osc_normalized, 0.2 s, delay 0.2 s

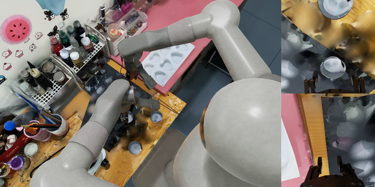R 473 -148 12, 0 0 -100, 1 100 0, 35. L 368 19 30, 0 0 -100, -71 71 0, 69. Camera 144 181 939, 25 -30 -92, -77 -64 0

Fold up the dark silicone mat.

[-0.005, 0.002, -0.017, 0.000, -0.001, -0.024, 0.04, -0.007, 0.004, -0.031, 0.000, 0.000, 0.000, -1.00]
